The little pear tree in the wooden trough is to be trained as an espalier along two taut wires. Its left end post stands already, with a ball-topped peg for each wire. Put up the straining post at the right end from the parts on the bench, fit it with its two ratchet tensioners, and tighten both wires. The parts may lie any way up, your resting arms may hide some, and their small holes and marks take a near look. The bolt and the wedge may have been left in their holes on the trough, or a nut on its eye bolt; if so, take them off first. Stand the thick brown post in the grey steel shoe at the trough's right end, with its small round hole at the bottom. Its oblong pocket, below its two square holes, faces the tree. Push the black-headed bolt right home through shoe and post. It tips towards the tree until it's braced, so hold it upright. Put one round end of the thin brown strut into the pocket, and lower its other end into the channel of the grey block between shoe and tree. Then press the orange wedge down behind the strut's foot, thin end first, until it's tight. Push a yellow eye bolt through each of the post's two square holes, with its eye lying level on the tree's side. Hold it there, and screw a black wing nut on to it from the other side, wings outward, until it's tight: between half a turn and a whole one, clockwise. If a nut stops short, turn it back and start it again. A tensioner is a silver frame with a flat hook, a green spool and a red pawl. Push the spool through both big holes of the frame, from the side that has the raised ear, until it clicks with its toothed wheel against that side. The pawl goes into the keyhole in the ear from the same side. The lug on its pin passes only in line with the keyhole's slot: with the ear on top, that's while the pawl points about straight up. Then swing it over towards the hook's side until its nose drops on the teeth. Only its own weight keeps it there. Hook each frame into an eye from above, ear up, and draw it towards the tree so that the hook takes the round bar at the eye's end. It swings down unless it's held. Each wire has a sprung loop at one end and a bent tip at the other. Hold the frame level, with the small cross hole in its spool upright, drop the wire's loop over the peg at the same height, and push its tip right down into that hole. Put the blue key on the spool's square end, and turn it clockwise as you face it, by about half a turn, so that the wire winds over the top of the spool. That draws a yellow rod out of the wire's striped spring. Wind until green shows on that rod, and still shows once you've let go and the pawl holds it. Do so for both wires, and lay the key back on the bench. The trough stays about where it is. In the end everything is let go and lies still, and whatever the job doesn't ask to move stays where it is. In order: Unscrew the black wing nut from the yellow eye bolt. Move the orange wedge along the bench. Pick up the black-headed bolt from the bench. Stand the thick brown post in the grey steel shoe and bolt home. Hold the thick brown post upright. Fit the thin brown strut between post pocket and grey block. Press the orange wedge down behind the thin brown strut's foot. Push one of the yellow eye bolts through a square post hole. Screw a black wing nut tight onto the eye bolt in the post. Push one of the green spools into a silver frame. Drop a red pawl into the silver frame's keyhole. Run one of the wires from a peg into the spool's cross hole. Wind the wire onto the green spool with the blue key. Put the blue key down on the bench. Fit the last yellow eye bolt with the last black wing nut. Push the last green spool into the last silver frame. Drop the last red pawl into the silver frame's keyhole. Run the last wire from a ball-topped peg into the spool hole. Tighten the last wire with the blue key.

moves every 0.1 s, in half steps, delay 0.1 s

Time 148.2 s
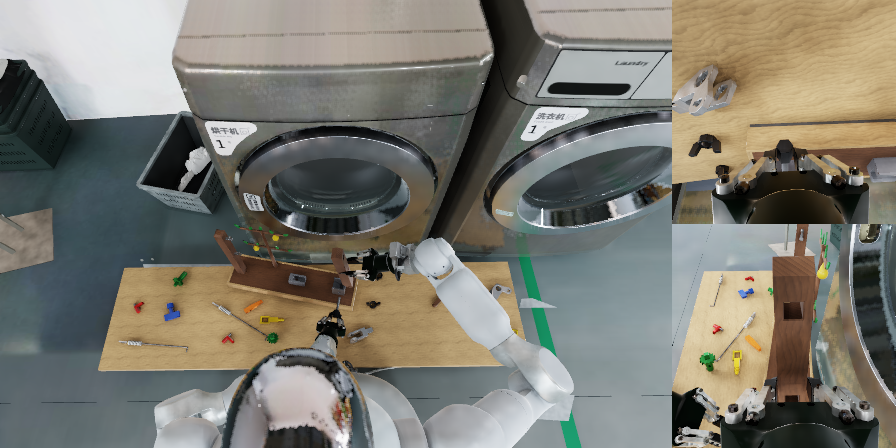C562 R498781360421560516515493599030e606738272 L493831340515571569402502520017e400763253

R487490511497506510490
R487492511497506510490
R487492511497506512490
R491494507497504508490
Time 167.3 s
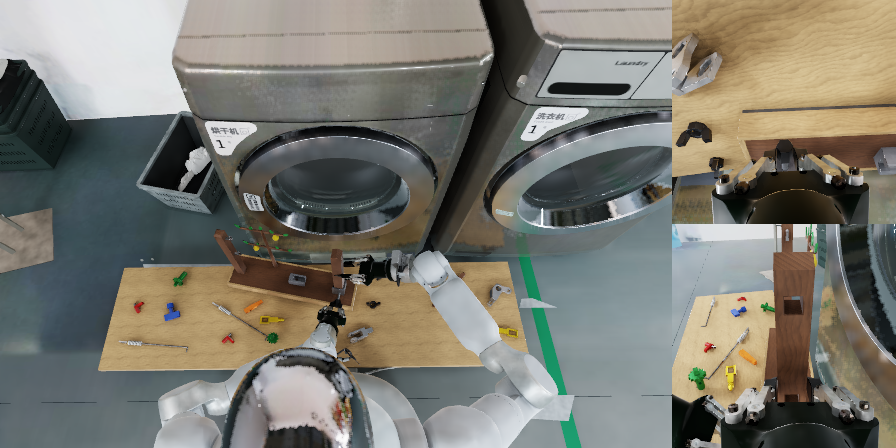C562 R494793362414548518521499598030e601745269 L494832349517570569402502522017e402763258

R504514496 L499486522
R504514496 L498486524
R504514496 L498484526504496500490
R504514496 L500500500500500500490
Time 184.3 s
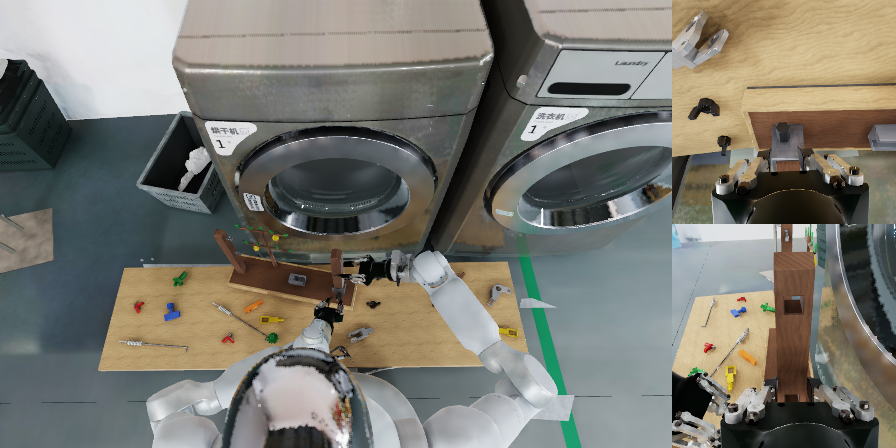C562 R494793362414548519521499598030e601745269 L493819348524569568404509525030e395759258

R504514496 L508394464495522482509
R506514496 L508392468491524485507
R506514496 L509384485491524489509
R506514496 L505386490490522495507
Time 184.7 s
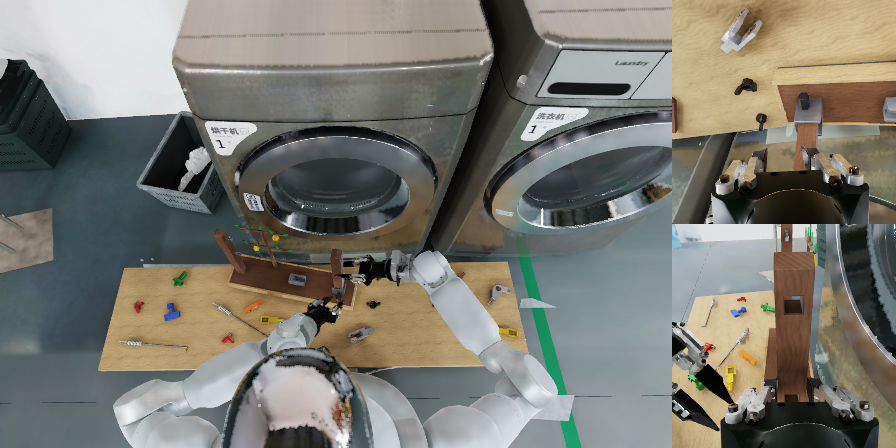C562 R494793362414548519521499598030e601745269 L494799341543569558411522539039e383751259

R504514496 L506388500490514505509
R504514496 L501390510489508513506e518468595
R506514496 L510390523489500515507e540460625
R506514496 L502400534490492523500
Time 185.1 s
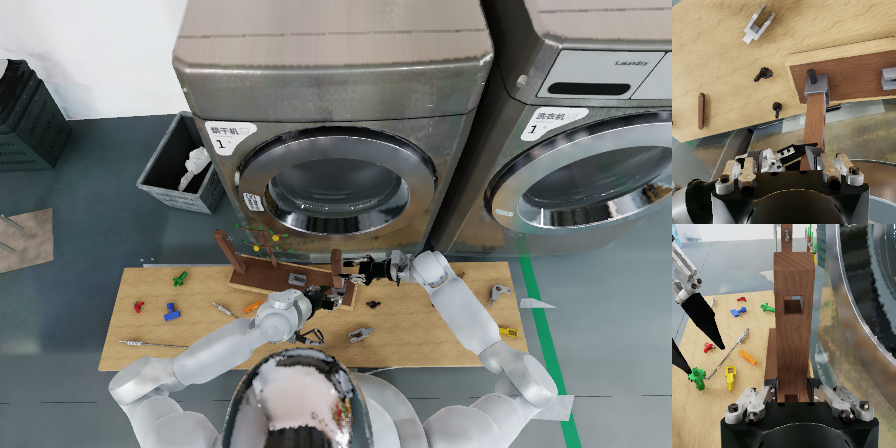C562 R494793362414548519521499598030e601745269 L494776343542577548412522543049e384743274

R506514496 L508418537492486524500
R504514496 L503430550495478522500e521314662
R504514496 L499452548497476520500e511290635
R506514496 L486464553501474520500e526318592
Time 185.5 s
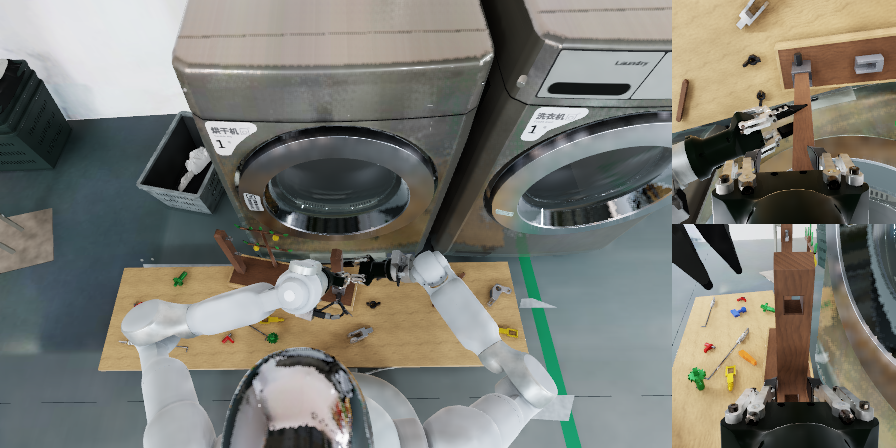C562 R494793362414548519521499598030e601745269 L496759350525585547405511530052e392722302

R506514496 L492486530499484514500
R504514496 L493496520499492508500
R506514496 L495504508496494504500e509456513
R506514496 L498504504e505460510
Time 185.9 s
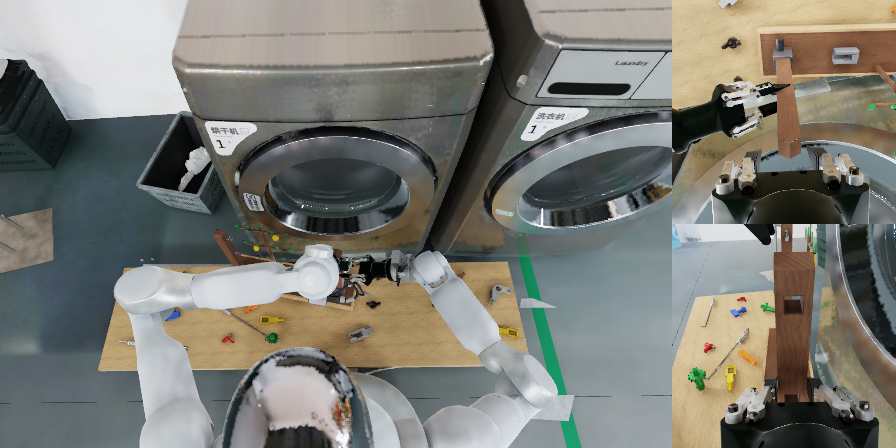C562 R494793362414548519521499598030e601745269 L495754357513586549402504519052e396700313

R504514496 L498504502
R506514496 L498510494
R506514496 L500508496
R504514496 L500508496
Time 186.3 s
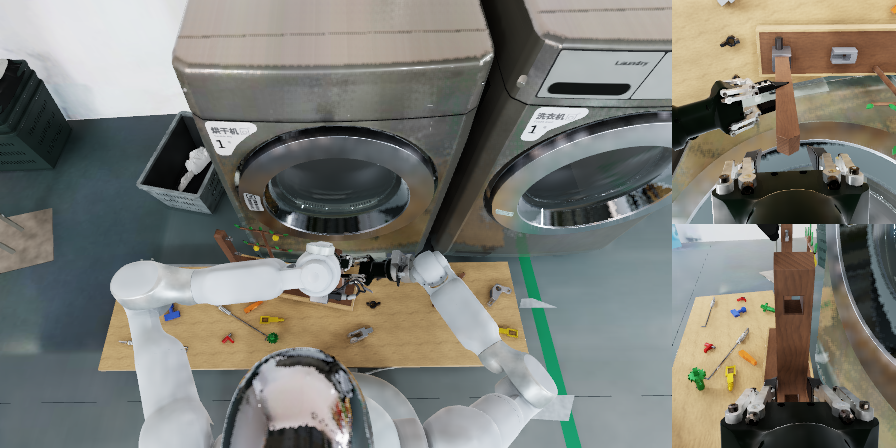C562 R494793362414548519521499598030e601745269 L494754358512586549402503518052e397696314

R504514496 L500508494
R506514496 L500506494
R506514496 L500504496
R506514496
R506514496
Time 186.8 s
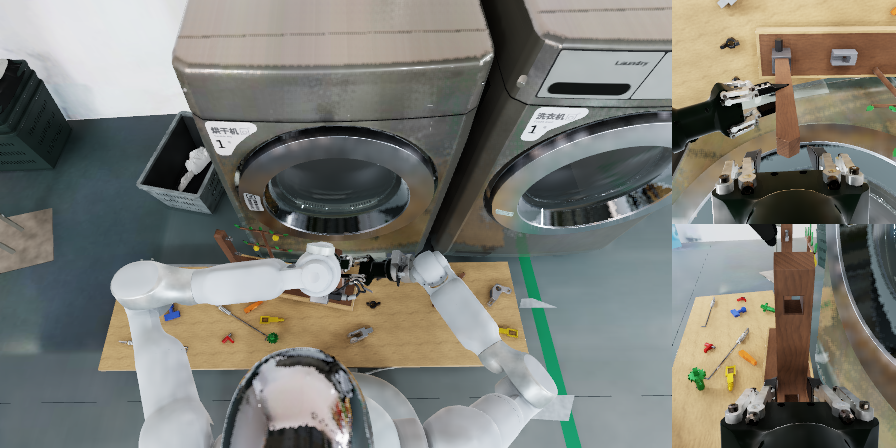C562 R494793362414548519521499598030e601745269 L494754357512587548402503519052e397696314

R504514496
R504514496
R506514496 L498512506
R506514496 L497524514
R506514496 L495528518e492474499
R506514496 L495524518e494458502
R506514496 L493514518
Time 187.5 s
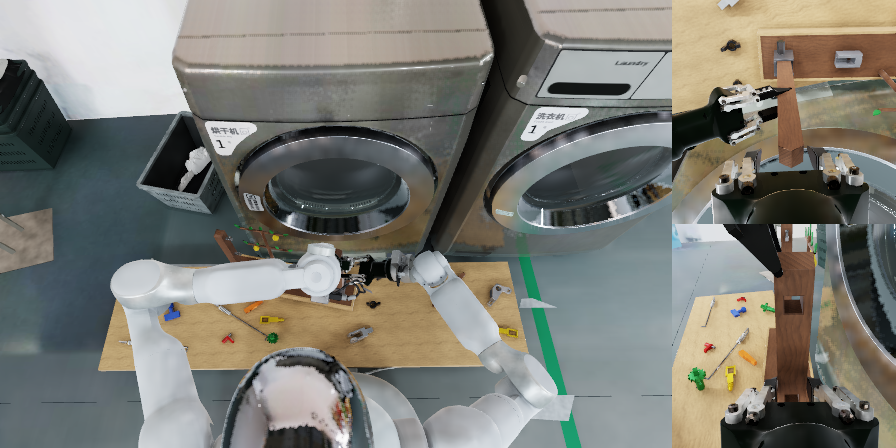C562 R494793362414548519521499598030e601745269 L495759359513587548402504519052e397694314

R506514496 L495514514
R506514496 L499512514e500468502
R504514496 L499512510e500460504
R504514496 L495508514
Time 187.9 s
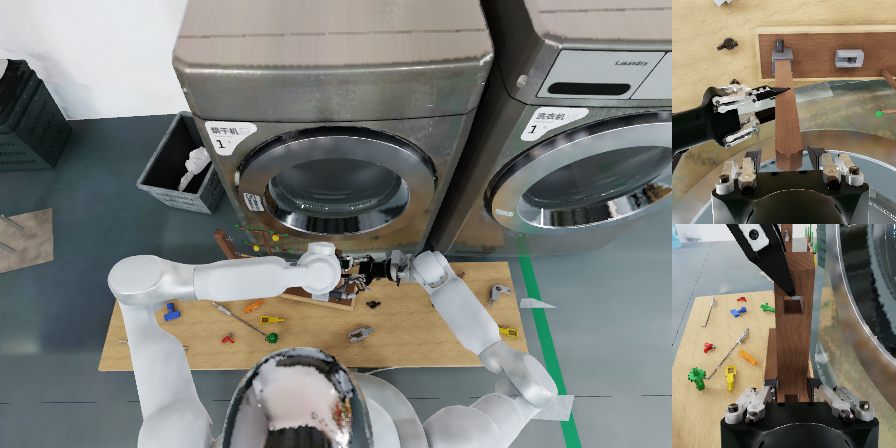C562 R494793362414548519521499598030e601745269 L495762361513587548402504519052e397690314

R506514496 L499510510
R506514496 L501510510e502478502
R506514496 L500506506500502498460e500476500
R506514496 L495498508502500500460
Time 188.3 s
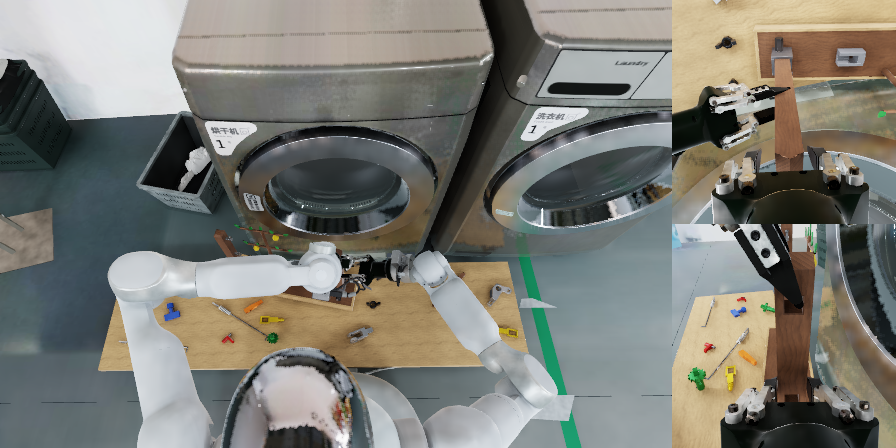C562 R494793362414548519521499598030e601745269 L495764362513587548402504520041e398687315

R504514496 L494498506502500500460
R504514496 L502496502500500500471
R506514496 L502496502500500500471
R506514496 L502496502500500500471
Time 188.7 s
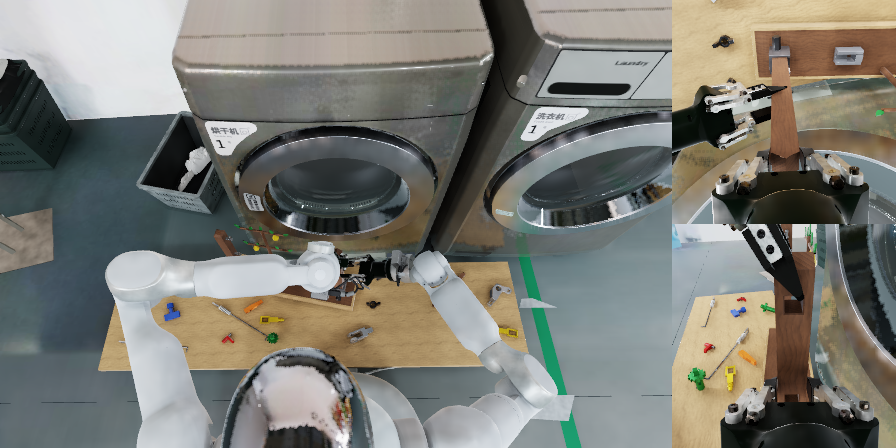C562 R494793362414548519521499598030e601745269 L494765363513587548402503519030e397686315

R504514496 L502496502
R504514496 L502496502
R506514496 L502496502
R506514496 L502496502
R504514496
R504514496
R506514496
R506514496
R504514496498502498518
R504514496498502498518
R504510496498500498516
R502498500500500500505
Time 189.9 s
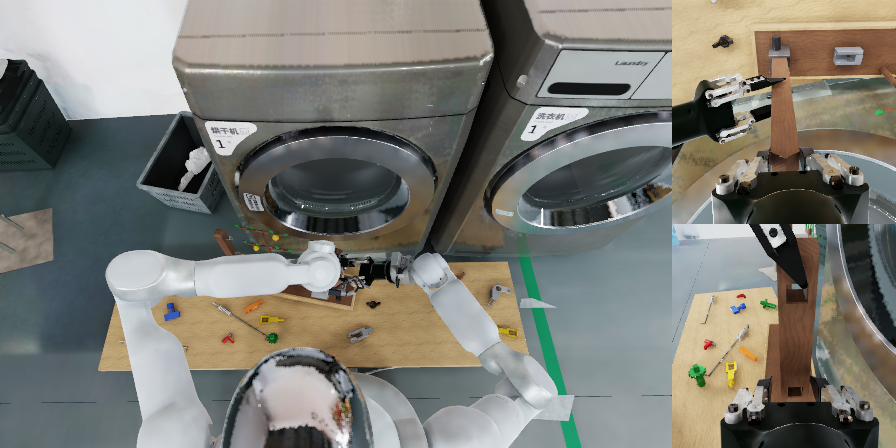C562 R494795362415549519521500598045e601745269 L494764363512587548402503519030e398685315

hold
hold
hold
hold
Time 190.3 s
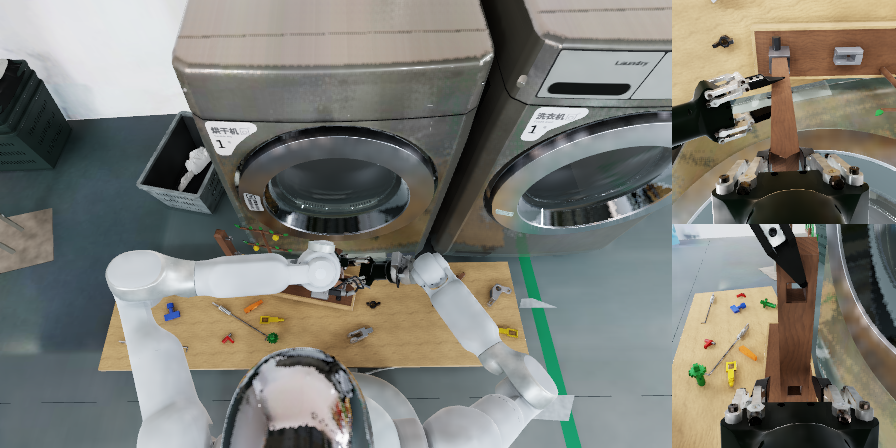C562 R495795362415549519522500598047e601745268 L494764363512587548402503519030e398685315

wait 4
R520490497
R541480493500500498500
R555484494503496492500
R557492494505494486500
R558508500507492478500
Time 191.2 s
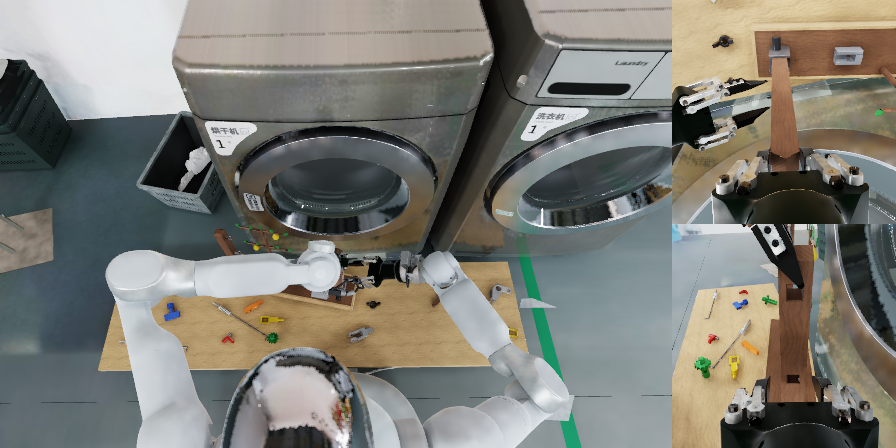C562 R504793360417553518520498598047e606740267 L494764363512587548402503519030e398685315

R558520500508490472500
R558528498508488468500
R560532498508486466500
R560534498510486465495
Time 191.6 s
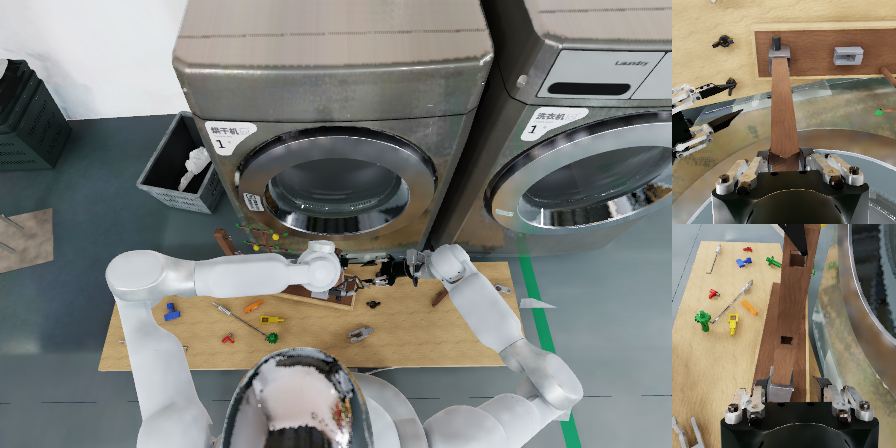C562 R515797361427567516511489599047e610735269 L494764363512587548402503519030e398685315

R560534498510488465495
R558532496508488466494
R558532498508486466500
R558534498508486464500
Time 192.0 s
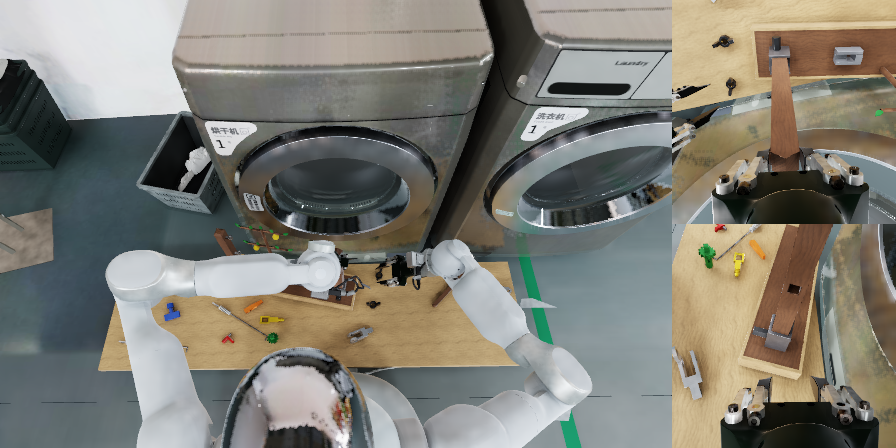C562 R530805361447584516497479598041e612729271 L494764363512587548402503519030e398685315

R556534498508486464500
R556534498508486466500
R558534498508486466500
R558534496508486464494
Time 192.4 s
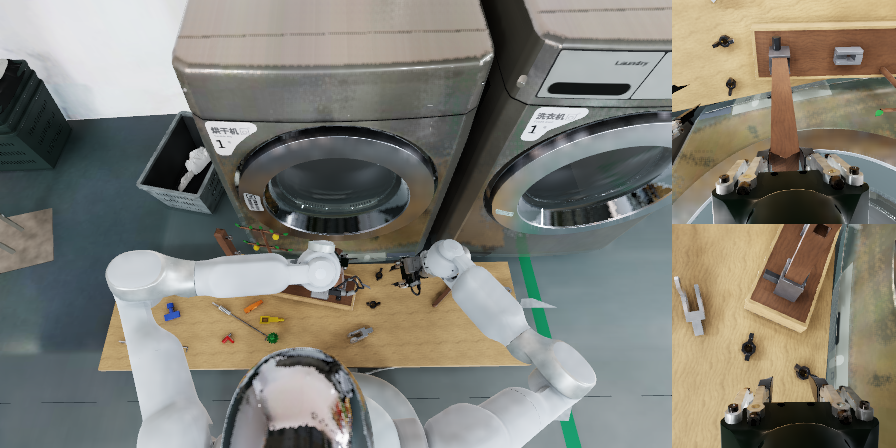C562 R543812362469593518481475595040e613726273 L494764363512587548402503519030e398685315

R556532496508488464494
R556534496508488466494
R556534496508486466500
R558534496508486466500
